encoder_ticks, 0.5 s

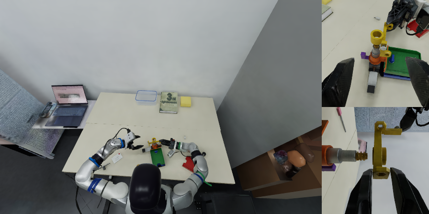R joints -59 -51 55 33 -49 -59 -36, 328 -35 159, 24 97 0, -4 1 100, 18. L joints -86 92 -74 -16 -84 21 -35, 300 92 218, 36 -79 -50, -91 -41 0, 59. Camera -48 -63 1021, 62 3 -79, 2 -100 -2
1376,1465,2673,2427,1489,1381,1639,18,1074,3099,1204,1866,1088,2282,1645,59

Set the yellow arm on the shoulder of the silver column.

1375,1466,2677,2431,1482,1381,1637,0,1074,3099,1204,1866,1088,2282,1645,60
